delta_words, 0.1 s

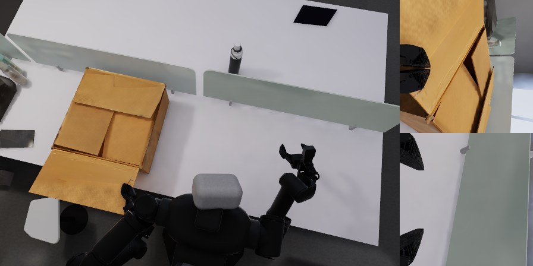R 436 1387 375, -5 60 80, 100 3 3, 92. L -410 1383 162, -53 32 79, 83 -1 56, 0. Camera 1624, -2 95 30, 100 3 0

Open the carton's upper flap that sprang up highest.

L left 1 down 7 near 4 tipnear 1
